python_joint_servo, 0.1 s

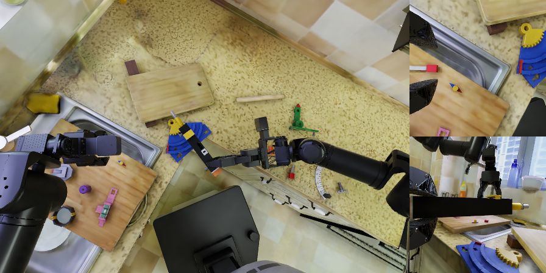R joints -34 -59 68 -97 -117 28 33, 366 -44 116, 21 97 -9, 14 -12 -98, 32. L joints -69 52 -75 -85 -3 13 -74, 528 250 91, 4 -22 -97, -95 30 -11, 49. Camera 363 79 799, 13 -20 -97, -36 -92 14
right.servo_j([-0.596, -1.037, 1.181, -1.699, -2.041, 0.484, 0.581])
right.gripper.move(0.032)
left.servo_j([-1.202, 0.910, -1.307, -1.480, -0.051, 0.222, -1.295])
left.gripper.move(0.049)

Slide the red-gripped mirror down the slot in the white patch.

right.servo_j([-0.605, -1.032, 1.184, -1.700, -2.033, 0.496, 0.572])
right.gripper.move(0.000)
left.servo_j([-1.208, 0.888, -1.300, -1.446, -0.084, 0.210, -1.339])
left.gripper.move(0.050)
